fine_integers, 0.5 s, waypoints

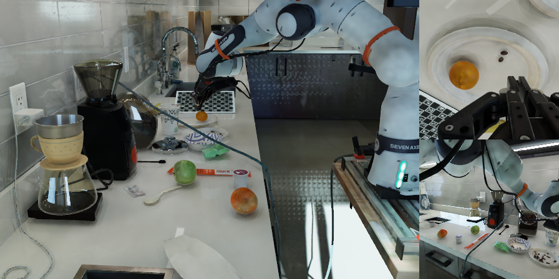R 610 -606 91, 30 -32 -90, 62 78 -8, 8. Camera 437 1143 490, 7 -95 -30, -100 -7 0
61009,-60561,9059,8838,25797,-3037,804

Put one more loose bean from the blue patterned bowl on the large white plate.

63415,-63423,4244,8203,25322,-3220,0
